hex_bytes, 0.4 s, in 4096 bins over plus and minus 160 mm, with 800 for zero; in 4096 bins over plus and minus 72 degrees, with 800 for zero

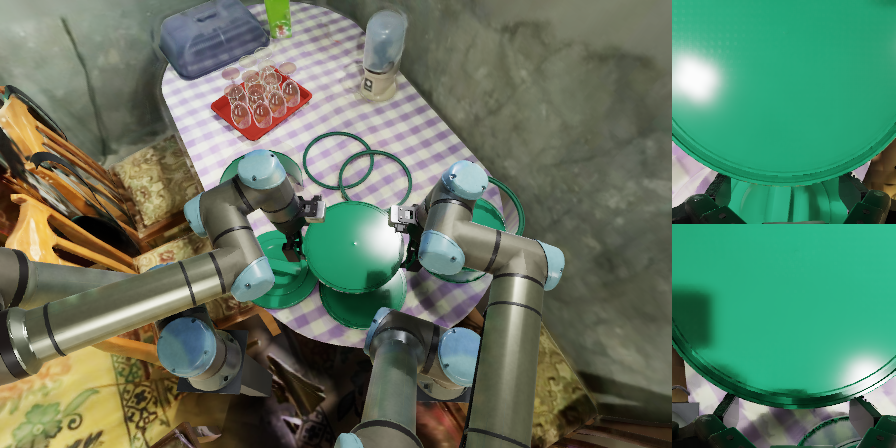R 169 861 380, -20 98 1, 7 0 100, 88. L -76 863 402, 20 98 -1, -9 0 -100, 88. Camera 1071, 0 89 46, 100 0 0

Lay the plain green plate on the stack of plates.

7547F6AE180080080000077480FAE980080080000B
